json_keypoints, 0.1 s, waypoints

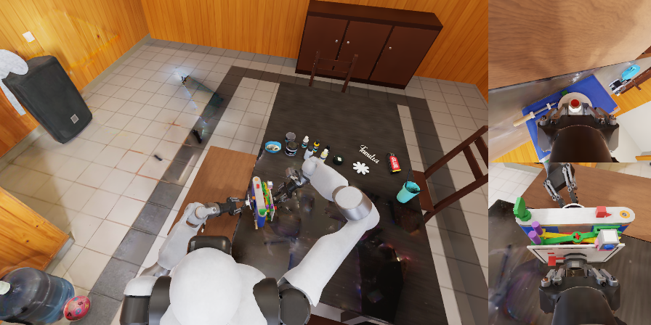R 526 -245 65, -6 50 -86, 99 12 -1, 36. L 507 -97 65, 45 -78 -44, 84 22 49, 26. Camera -119 -62 1162, 63 -1 -77, 1 -100 2
{"right": {"points": [534.1, -304.8, 168.1, 498.7, -247.9, 64.7, 554.3, -241.4, 64.4]}, "left": {"points": [452.3, -3.5, 117.1, 525.9, -91.9, 76.1, 487.5, -101.8, 53.8]}}

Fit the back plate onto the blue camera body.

{"right": {"points": [534.5, -304.9, 167.9, 517.2, -245.9, 64.4, 537.0, -243.6, 64.3]}, "left": {"points": [455.2, -18.2, 117.3, 517.9, -109.4, 70.0, 501.0, -113.9, 60.3]}}
